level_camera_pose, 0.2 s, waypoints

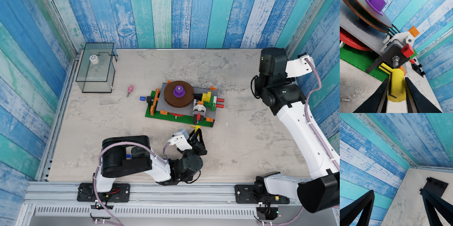R 371 591 536, 58 26 77, 46 68 -57, 68. L 90 838 388, 28 10 95, 69 -71 -12, 21. Camera 949, -1 87 49, 100 2 0
R593648384558526577546568443068 L523710347528510595569429488021

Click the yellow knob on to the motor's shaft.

L522709348527509596569428487000
